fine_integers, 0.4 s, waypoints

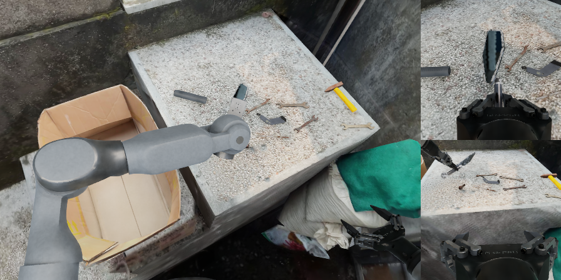R 304 -476 362, 77 28 -57, 36 -93 2, 102. L 637 -168 306, 60 -22 -77, -35 -94 0, 16. Camera 145 -2 1103, 47 -9 -88, -5 -100 7
30437,-47622,36232,-26141,-4952,-13650,10180,63749,-16763,30589,28057,-5004,10109,1588

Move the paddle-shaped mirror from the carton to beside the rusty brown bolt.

30437,-47622,36232,-26141,-4952,-13650,10180,63779,-16958,26820,28022,-4958,10126,0
